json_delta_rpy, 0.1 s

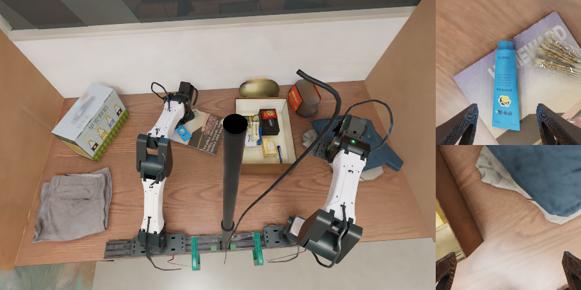R 249 -391 217, 35 -20 -91, -50 -87 0, 92. L 512 166 100, 31 20 -93, 53 -85 -1, 55. Camera -104 18 1007, 47 -2 -88, -6 -100 -2

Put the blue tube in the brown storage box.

{"right": {"grip": 0.99}, "left": {"position": {"x": 0.4, "y": 0.5, "z": -2.6}, "rotation": {"roll": 0.0, "pitch": 0.0, "yaw": 0.3}, "grip": 0.59}}
